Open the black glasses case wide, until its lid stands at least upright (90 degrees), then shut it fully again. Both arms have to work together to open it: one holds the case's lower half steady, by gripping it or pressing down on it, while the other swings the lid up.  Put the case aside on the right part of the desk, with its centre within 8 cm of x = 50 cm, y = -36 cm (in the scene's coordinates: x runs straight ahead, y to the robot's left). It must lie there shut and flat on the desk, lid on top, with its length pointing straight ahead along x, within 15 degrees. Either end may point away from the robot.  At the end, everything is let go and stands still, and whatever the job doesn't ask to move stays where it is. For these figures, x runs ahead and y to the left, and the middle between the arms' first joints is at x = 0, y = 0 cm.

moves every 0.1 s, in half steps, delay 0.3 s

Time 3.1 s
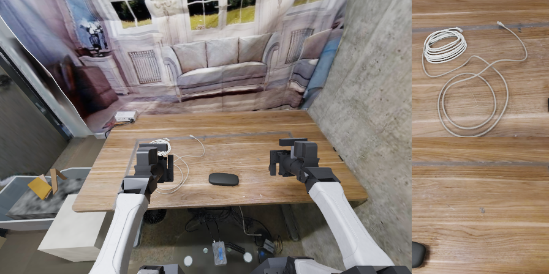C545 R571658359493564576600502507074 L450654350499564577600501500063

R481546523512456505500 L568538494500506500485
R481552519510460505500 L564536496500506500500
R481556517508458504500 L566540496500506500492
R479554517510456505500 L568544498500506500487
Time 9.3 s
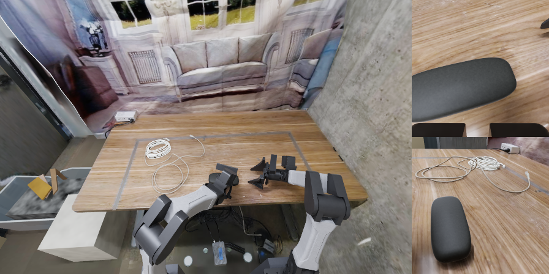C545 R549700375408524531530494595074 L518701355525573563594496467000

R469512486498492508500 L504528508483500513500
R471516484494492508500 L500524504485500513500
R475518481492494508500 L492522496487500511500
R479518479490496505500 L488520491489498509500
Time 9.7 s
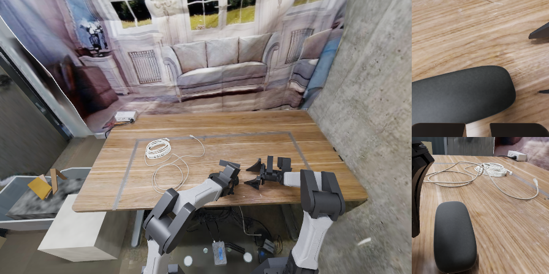C545 R544701375406520527527493596074 L521703359523577559595496468000

R479518479488496505500 L488518491492498508500
R479518477488496505500 L490516491492500506500
R481516479488496505500 L492514496494500506500
R485514481490496503500 L492514496494500504500
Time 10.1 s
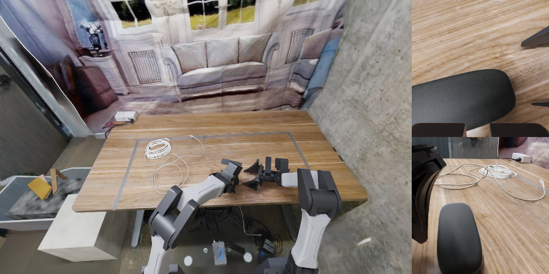C545 R542703374405518525524496597074 L522704360521580556595497468000

R487510483494498502500 L494514498494498504500
R489508485 L494514496494500504500
R489508485 L494514496494500504500
R491508485 L494514496494500504500
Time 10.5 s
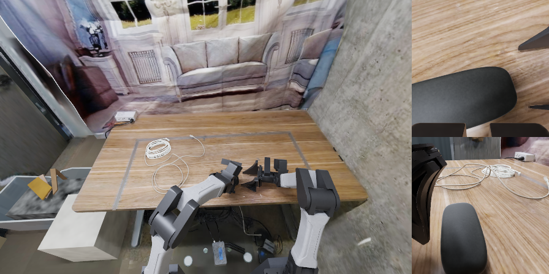C545 R541704373404517523523499597074 L522704359521580556595498468000

R491508485 L494514496494500504500
R491508485 L494514496494500504500
R491508485 L494514496494500504500
R491508485 L494514496496500504500
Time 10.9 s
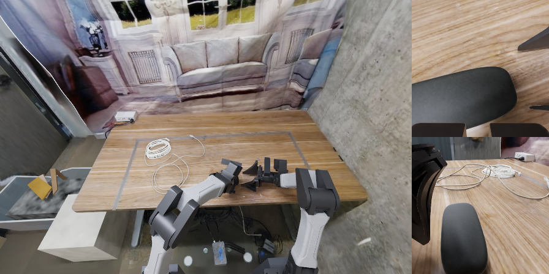C545 R541704373404517523523499597074 L522704359521580556595498468000

R491508485 L494512498
R491508485 L494508498
R491506487 L494506498
R492504492 L494506498
R492504492 L494504498
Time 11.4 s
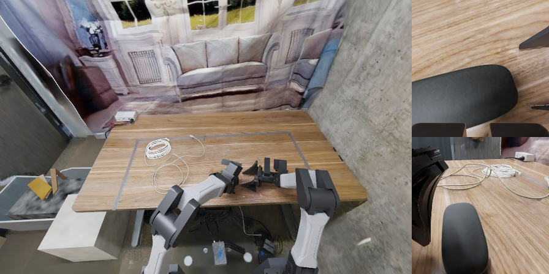C545 R540704373404517523523500597074 L522705359520581555595498468000

R492504492 L494506498
R492504492 L494504498
R494504492 L494506498
R494504492 L494504498
R494504494 L494506498
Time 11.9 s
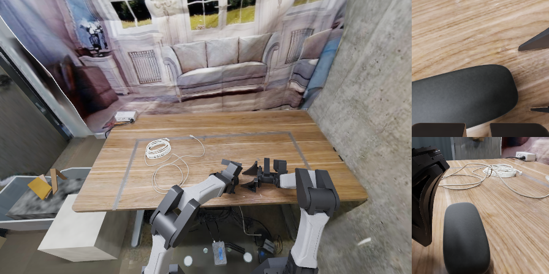C545 R540704372404517523523500597074 L522705359520581555595498468000

R496502496 L494506498
R496502496 L494506498
R496502496 L494506498
R496502496 L494506498
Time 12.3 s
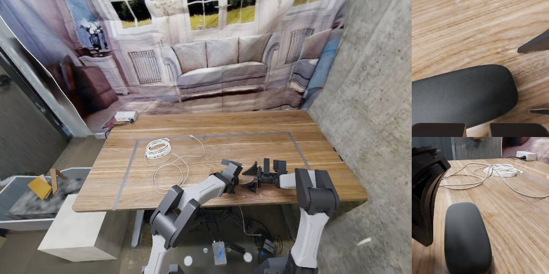C545 R540705372404517522523501597074 L522705359520581555595498468000

R496502496 L494504498
R496502496 L496504498
R486500499500496502500 L498506500496498504500
R478498503502494504500 L500508504494498504500
R472502500502492506500 L502508506494498504500
R472508498502492506500 L504506508496500504500
R476510497500492504500 L502504506496500504500
R480510495498494504500 L504502506496500504500
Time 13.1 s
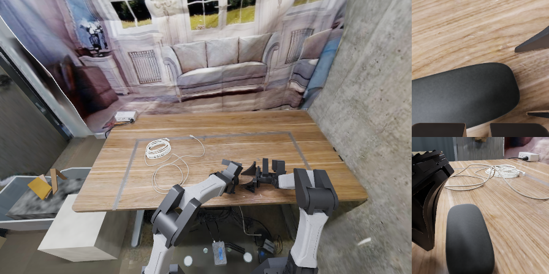C545 R538705372403516521521501598074 L521706359519583553595499468000

R486506499502496502500 L504502506
R490500503506496502500 L502502504496498504500
R494504502504498502500 L502502504
R494512500500498502500
